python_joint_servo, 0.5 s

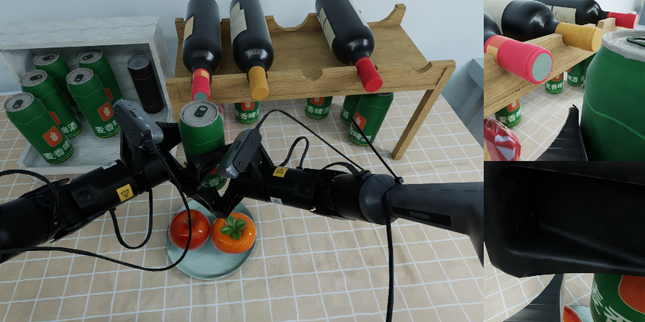R joints 29 97 -44 -48 -43 30, 331 10 170, 48 84 -27, 86 -50 -2, 84. L joints -27 89 -47 47 -39 -39, 341 -2 238, 55 -82 -15, -83 -56 2, 65. Camera 13 -37 595, 62 -4 -79, -10 -99 -3
right.servo_j([0.498, 1.701, -0.773, -0.832, -0.753, 0.527])
right.gripper.move(0.084)
left.servo_j([-0.471, 1.553, -0.818, 0.829, -0.681, -0.684])
left.gripper.move(0.065)

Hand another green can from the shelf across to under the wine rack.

right.servo_j([0.496, 1.700, -0.785, -0.828, -0.752, 0.525])
right.gripper.move(0.050)
left.servo_j([-0.479, 1.535, -0.836, 0.820, -0.735, -0.694])
left.gripper.move(0.055)
